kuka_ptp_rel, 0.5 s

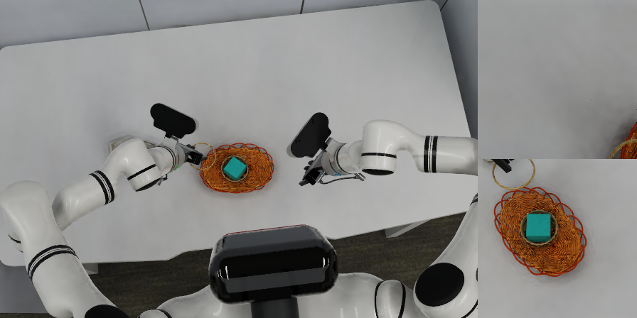R joints 51 69 -151 -108 61 55 31, 310 -146 163, 20 20 -96, 72 -69 1, 8. L joints -53 -87 151 81 -49 -42 -38, 402 119 101, 35 -23 -91, -52 -85 1, 3. Camera 17 49 1366, 27 -3 -96, -12 -99 0

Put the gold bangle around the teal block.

R: GRIP(7.3)
L: PTP_REL {A1 1.74, A2 5.94, A3 -0.83, A4 13.02, A5 -1.57, A6 -2.16, A7 6.87}
L: GRIP(0.0)
